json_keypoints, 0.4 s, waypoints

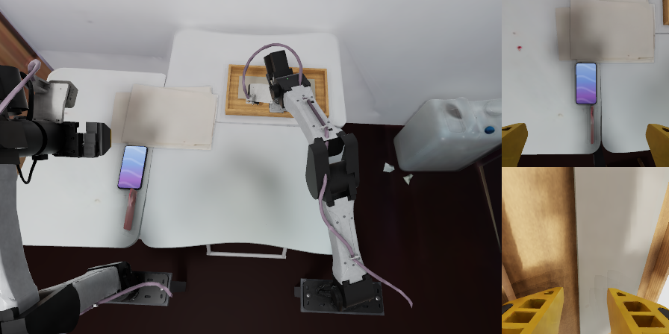R 579 -107 37, 48 -3 -88, 88 0 48, 33. L 280 322 320, 47 0 -88, 0 -100 0, 94. Camera 19 -25 879, 36 0 -93, 4 -100 2
{"right": {"points": [522.0, -103.7, 142.3, 555.9, -107.4, 24.2, 602.4, -107.2, 49.4]}, "left": {"points": [223.8, 321.9, 426.3, 280.2, 264.9, 320.4, 280.4, 378.9, 320.5]}}

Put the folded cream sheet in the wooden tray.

{"right": {"points": [496.7, -102.4, 205.7, 529.5, -103.5, 85.9, 585.2, -104.0, 118.5]}, "left": {"points": [223.8, 321.9, 426.4, 280.2, 264.9, 320.6, 280.5, 378.9, 320.7]}}
